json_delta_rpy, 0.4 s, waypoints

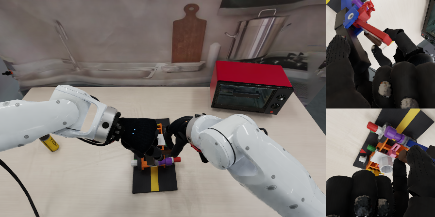R 366 -29 217, -34 50 -80, -93 -6 36, 10, tips 3 -144 188, 7 -163 181, -4 -127 90, 6 -125 86, 10 -127 69. L 332 31 254, 4 -1 -100, 8 -100 1, 18, tips -19 145 188, -17 165 179, -11 134 94, -1 132 79, 10 126 67. Camera 93 -15 699, 68 1 -73, 0 -100 -2

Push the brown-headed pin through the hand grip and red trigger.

{"right": {"position": {"x": -1.8, "y": 12.1, "z": 0.5}, "rotation": {"roll": 0.6, "pitch": 0.0, "yaw": -0.5}, "grip": 0.00, "thumb": {"thumb_x": -0.2, "thumb_y": -0.3, "thumb_z": 0.0}, "index": {"index_x": -0.1, "index_y": -0.2, "index_z": 0.2}, "middle": {"middle_x": -0.1, "middle_y": 0.0, "middle_z": -0.1}, "little": {"little_x": 0.1, "little_y": 0.1, "little_z": 0.1}}, "left": {"position": {"x": 0.0, "y": 0.5, "z": 0.0}, "rotation": {"roll": 0.0, "pitch": 0.1, "yaw": -0.1}, "grip": 0.00, "middle": {"middle_x": 0.1, "middle_y": 0.0, "middle_z": 0.1}}}
